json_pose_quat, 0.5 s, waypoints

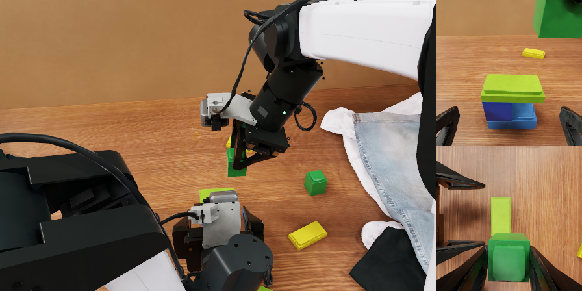R 355 -81 151, 6 44 -89, 100 -1 6, 31. L 308 -40 59, 98 0 -19, 0 -100 -1, 93. Camera -56 -36 543, 75 -3 -66, -6 -100 -3
{"right": {"position": [0.355, -0.081, 0.151], "rotation": [0.139, -0.687, -0.689, -0.183], "gripper": 0.031}, "left": {"position": [0.308, -0.040, 0.059], "rotation": [0.006, -0.771, 0.003, -0.637], "gripper": 0.093}}

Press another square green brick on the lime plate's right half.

{"right": {"position": [0.348, -0.065, 0.119], "rotation": [0.148, -0.685, -0.693, -0.168], "gripper": 0.020}, "left": {"position": [0.310, -0.041, 0.062], "rotation": [0.005, -0.771, 0.001, -0.637]}}
